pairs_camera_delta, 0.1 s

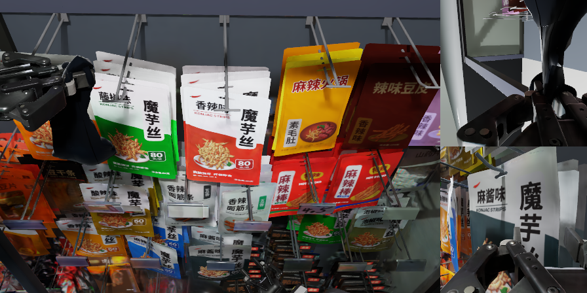R 93 386 1335, -67 -71 23, 71 -52 48, 52. L -174 -89 525, 87 -28 40, -47 -67 57, 10. Camera 1326, 2 -65 -76

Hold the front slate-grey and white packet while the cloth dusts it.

R: position x=-25 y=-7 z=+21 rotation rx=+0.7 ry=+0.3 rz=-0.1 grip=-1 | L: grip=-10
